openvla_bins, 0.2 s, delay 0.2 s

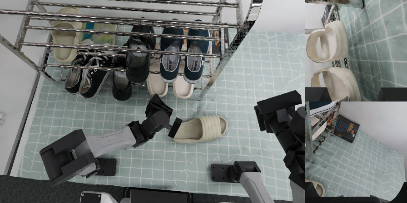R 379 33 653, 6 -60 80, 89 -33 -32, 49. L 11 -15 867, 38 -58 72, -23 69 68, 24. Camera 915, 0 -30 -96

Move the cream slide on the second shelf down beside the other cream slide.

128 128 128 128 128 128 169 124 137 126 120 125 135 187
